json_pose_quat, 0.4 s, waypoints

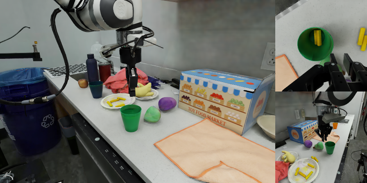R 516 71 134, 1 0 -100, 55 84 1, 21. Camera 163 -340 351, 63 68 -37, 73 -69 -2
{"arm": {"position": [0.516, 0.071, 0.134], "rotation": [0.005, 0.285, 0.958, 0.004], "gripper": 0.021}}

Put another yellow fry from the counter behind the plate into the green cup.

{"arm": {"position": [0.586, 0.128, 0.093], "rotation": [0.000, 0.319, 0.948, -0.001]}}
